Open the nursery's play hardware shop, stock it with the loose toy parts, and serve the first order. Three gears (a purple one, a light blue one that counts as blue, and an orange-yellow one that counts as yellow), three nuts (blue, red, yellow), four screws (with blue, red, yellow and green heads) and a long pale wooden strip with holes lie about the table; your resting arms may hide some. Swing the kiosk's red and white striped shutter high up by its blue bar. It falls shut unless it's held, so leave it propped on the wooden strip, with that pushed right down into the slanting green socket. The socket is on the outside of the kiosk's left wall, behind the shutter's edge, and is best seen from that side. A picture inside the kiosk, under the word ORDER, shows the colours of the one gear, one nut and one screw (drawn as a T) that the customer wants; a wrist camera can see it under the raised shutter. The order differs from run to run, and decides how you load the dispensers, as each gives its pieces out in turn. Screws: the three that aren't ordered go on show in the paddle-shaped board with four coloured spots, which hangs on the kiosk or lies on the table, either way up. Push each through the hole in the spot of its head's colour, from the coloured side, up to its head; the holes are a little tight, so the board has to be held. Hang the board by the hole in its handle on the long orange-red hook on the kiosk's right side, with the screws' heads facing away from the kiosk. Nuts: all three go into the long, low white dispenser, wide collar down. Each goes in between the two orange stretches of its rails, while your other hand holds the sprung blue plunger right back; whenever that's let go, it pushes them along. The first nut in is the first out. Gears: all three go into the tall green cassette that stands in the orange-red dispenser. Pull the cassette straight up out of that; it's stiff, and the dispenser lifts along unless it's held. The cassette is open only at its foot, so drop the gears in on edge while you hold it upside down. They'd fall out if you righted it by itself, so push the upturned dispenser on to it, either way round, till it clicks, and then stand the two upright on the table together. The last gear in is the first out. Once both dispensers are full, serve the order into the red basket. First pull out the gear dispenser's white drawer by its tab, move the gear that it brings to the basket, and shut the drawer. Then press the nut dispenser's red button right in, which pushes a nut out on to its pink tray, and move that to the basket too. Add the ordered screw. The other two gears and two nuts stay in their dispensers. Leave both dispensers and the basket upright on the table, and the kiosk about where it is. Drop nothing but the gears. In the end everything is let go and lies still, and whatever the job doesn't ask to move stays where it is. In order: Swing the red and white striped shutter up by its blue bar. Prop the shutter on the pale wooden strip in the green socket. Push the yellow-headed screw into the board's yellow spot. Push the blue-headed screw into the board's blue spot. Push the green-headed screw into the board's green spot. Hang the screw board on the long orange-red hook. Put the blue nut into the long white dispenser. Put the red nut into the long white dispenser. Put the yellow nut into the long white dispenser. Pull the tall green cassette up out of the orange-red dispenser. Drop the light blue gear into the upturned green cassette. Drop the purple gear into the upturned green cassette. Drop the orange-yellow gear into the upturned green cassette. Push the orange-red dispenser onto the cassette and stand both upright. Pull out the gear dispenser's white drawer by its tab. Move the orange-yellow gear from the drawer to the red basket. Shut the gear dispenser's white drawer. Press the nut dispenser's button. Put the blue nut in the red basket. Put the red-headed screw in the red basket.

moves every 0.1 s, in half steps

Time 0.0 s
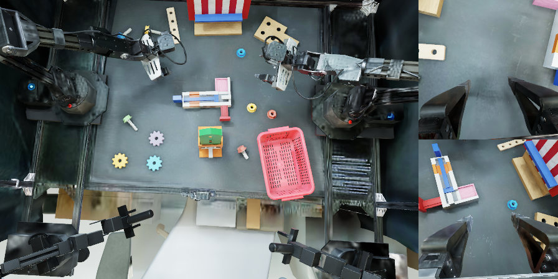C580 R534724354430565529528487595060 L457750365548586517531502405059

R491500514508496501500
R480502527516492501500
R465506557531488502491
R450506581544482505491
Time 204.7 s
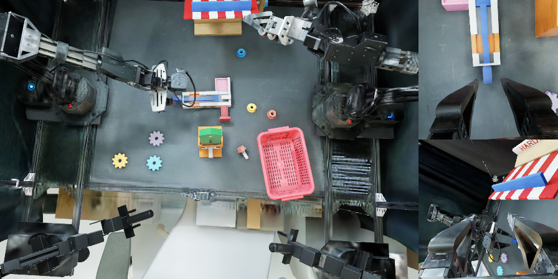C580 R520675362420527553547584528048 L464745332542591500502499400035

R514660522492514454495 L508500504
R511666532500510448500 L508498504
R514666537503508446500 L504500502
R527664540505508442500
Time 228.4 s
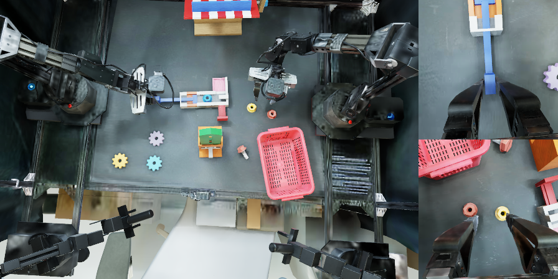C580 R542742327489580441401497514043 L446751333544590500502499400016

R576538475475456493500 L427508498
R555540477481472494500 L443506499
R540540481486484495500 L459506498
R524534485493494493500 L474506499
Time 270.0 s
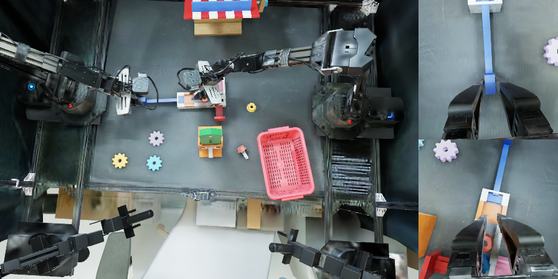C580 R478747335436574481471500596014 L435752332544590500503499400016

R493486493
R492486496
R492484496
R492484496
R492486496
R492486496
R492486496
R493486497
R494488499
R494488499
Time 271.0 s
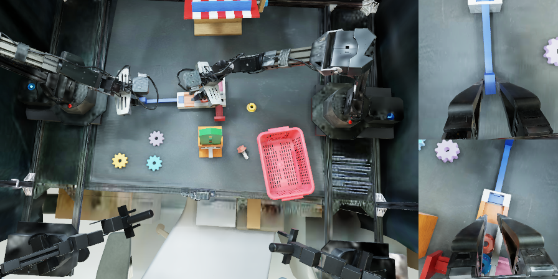C580 R478747334436574480470500595014 L435752332544590500503499400016

R496488501
R496488501
R496488501
R496488501
R496488501
R493486500
R497492500
R497494500
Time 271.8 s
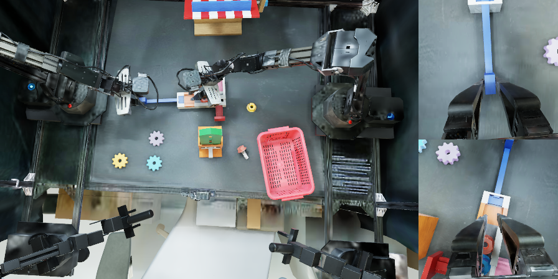C580 R478746334435574480470499595014 L435752332544590500503499400016

R497496500
hold
hold
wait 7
R509496499502492499514
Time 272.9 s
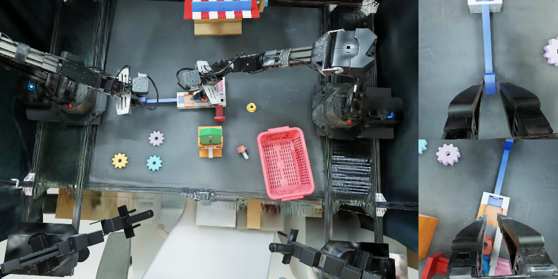C580 R477745334435573480470499595016 L435752332544590500503499400016

R518494494506484498500
R541486492514466495500
R561484493521454492494
R586484499527444486500
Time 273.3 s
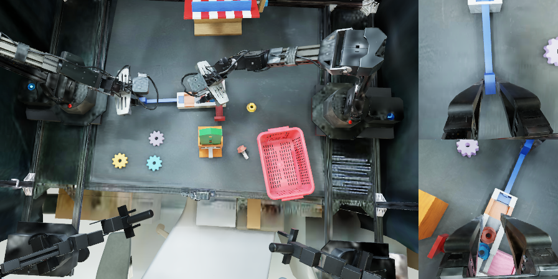C580 R482742332440576474453492588025 L435752332544590500503499400016

R604488506529440482504
R616490517531436478514
R625494523531436475511
R633498527532440472510
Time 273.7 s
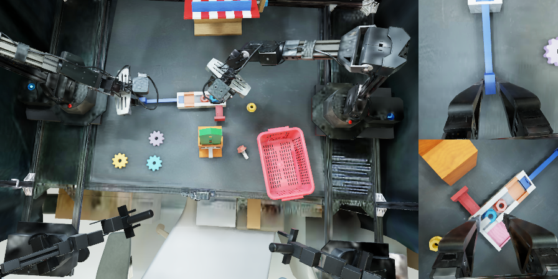C580 R499737333459586470422484560034 L435752332544590500503499400016

R638502526532442469507
R634516504531444465506
R630526482533446464500
R613542458528450467500
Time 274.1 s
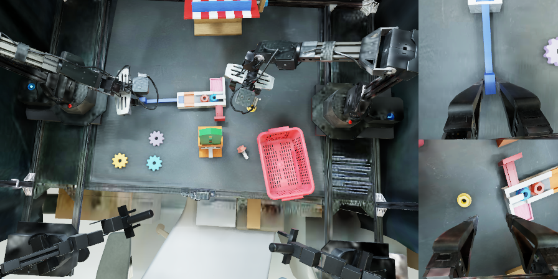C580 R520736334484596479405490528042 L435752332544590500503499400016

R596554445524456472500
R569560460518468480500
R548558475512480486500
R530548490507492490500
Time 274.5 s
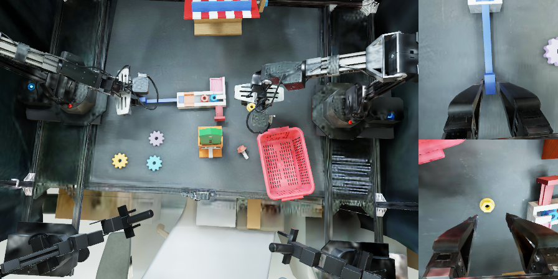C580 R531742326496599490400497505042 L435752332544590500503499400016

R523544498503496490500
R517534500501498492500
R517528500499498491500
R516524498499498491500
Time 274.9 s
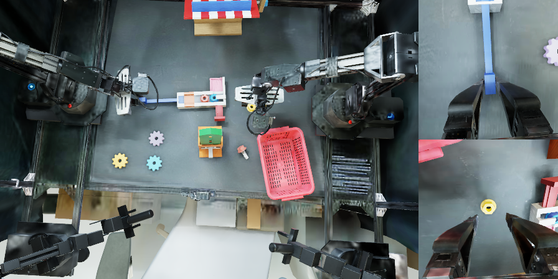C580 R531745326496600491400497505042 L435752332544590500503499400016

R519524499500500490500
R517522500500500493500
R519522499499500491500
R516520498499498491500
R516520498499498491500
R514520499500500493500
R514520499500498493500
R517520500500498493500
R517520500500498490500
R517520500500498490500
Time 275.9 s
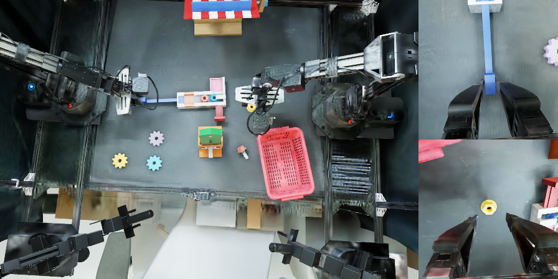C580 R532745326497600491400497505042 L435752332544590500503499400016

R514520499499498491500
R513518498500498493500
R513518498500500493500
R513518498500500493500
R514518499500500493500
R507512500499498496500
R500504500499498498500
hold
R503506500
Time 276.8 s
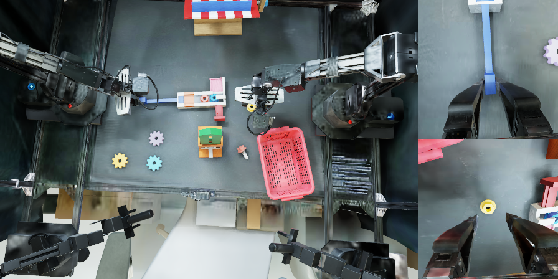C580 R531744326496600491400496505042 L435752332544590500503499400016

R506510501
R506510501
R506510501
R506510501
R506508501
R506510501
R504510499
R504510499
R504510499
R506510501
R506510501
R506510501
R504508499
R504508499
R504508499
R504508502
R503508500
R503508500
R503508500
R504506499
R504508499
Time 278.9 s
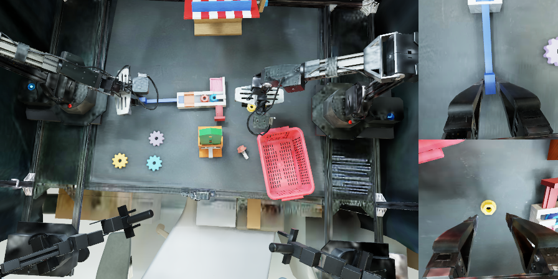C580 R531745326497600491400497504042 L435752332544590500503499400016

R503506500
R504506502
R504506499
R504506499
R503504500
R503504500
R504506499
R503504500
R503504500
R503506500
R504506499
R503504500
R504510502500502497500
R504516502500504497500
R508528504498510497500
R511536509496514495500
R515544511497520492500
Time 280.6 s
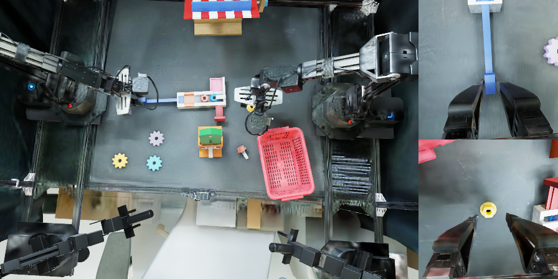C580 R531747326496599490400497507042 L435752332544590500503499400016

R515546511497522492500
R517542510497520492500
R516540508494520492500
R513530508495516494500
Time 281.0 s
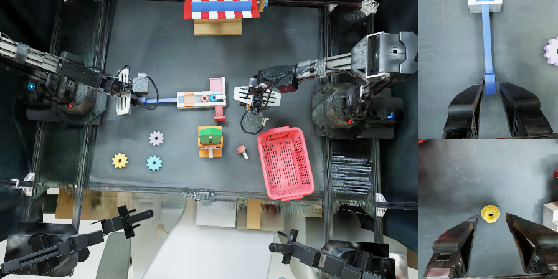C580 R532754327497599488402500519042 L435752332544590500503499400016

R514524505498512494500
R515518504498508494500
R514514502499504496500
R512510503
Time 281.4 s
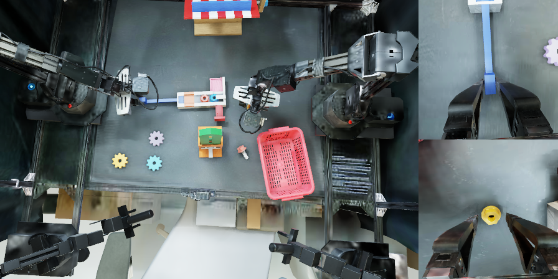C580 R532755327498599487403501522042 L435752332544590500503499400016

R512510503
R508502501
R506496498
R506498498
hold
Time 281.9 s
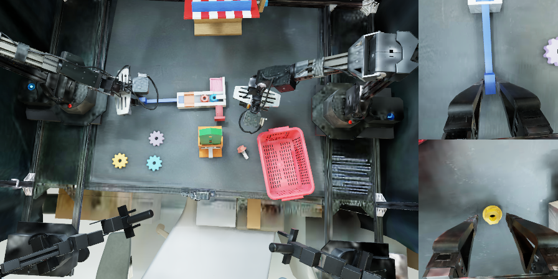C580 R532755327499599487403502523042 L435752332544590500503499400016

hold
hold
hold
R505508504
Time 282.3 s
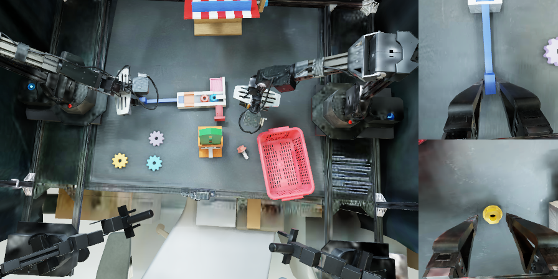C580 R532755327499599487403502524042 L435752332544590500503499400016

R506514505
R506512505
R510512503
R511510505
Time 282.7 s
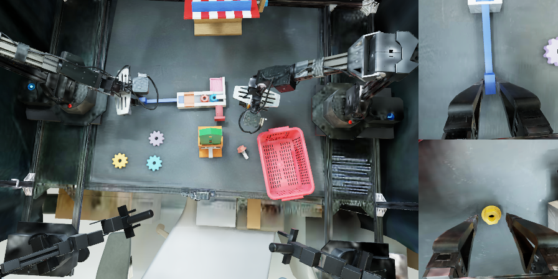C580 R532755327498599488403501523042 L435752332544590500503499400016

R510508503
R506504501
R502498499
hold
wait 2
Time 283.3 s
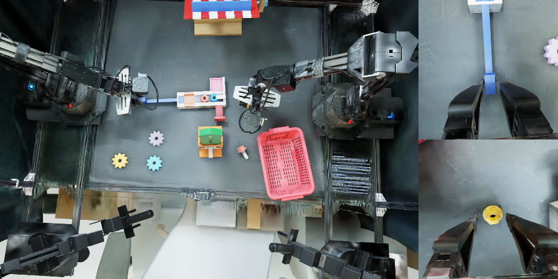C580 R532755327499599487403502523042 L435752332544590500503499400016

hold
R498504504
R500508507
R499508506
R500506507
R501504504
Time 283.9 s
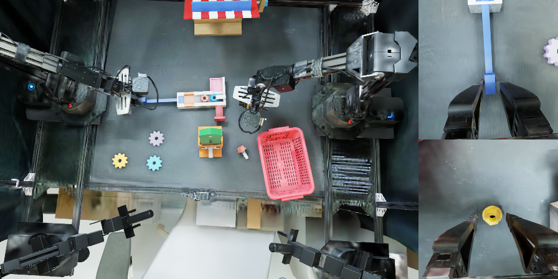C580 R532756327499599487403502523042 L435752332544590500503499400016

R501504504
R501500502
R502496499
hold
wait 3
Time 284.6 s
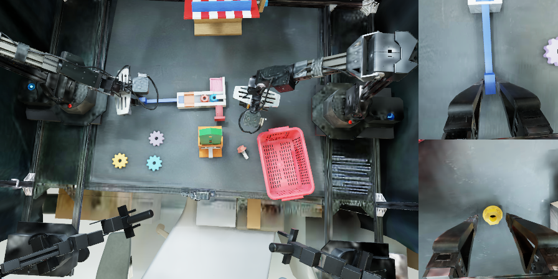C580 R532755327500599487403503523042 L435752332544590500503499400016

hold
hold
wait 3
R500502500500500500470
R500502500500500500470
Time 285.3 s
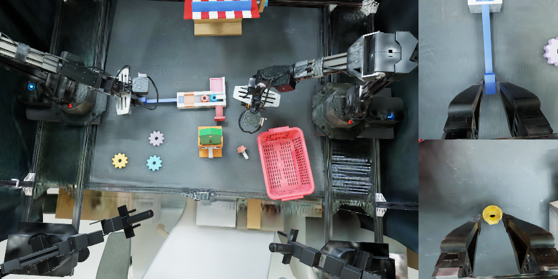C580 R532755327499599487403502523023 L435752332544590500503499400016

R500500500500500500482
hold
hold
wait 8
R500494500
